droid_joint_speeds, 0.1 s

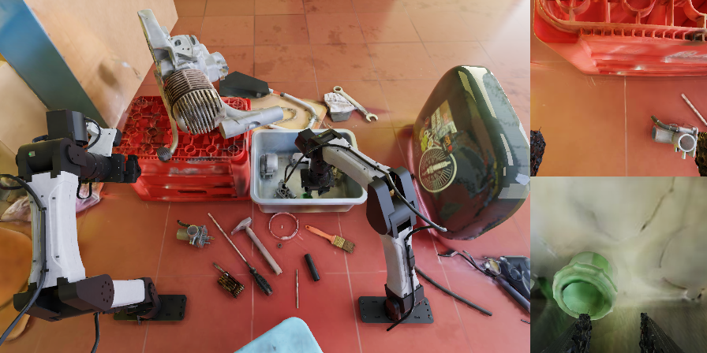R joints 30 125 106 -73 -1 28, 353 -142 74, -5 -1 -100, 2 -100 1, 31. L joints 12 77 99 -84 7 10, 274 390 316, 48 -3 -88, -1 -100 3, 94. Camera -142 7 937, 54 2 -84, 1 -100 -1

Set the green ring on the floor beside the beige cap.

[0.00, 0.02, -0.13, 0.13, 0.01, -0.02, 0.68, 0.00, 0.00, 0.00, 0.00, 0.00, 0.00, 0.00]
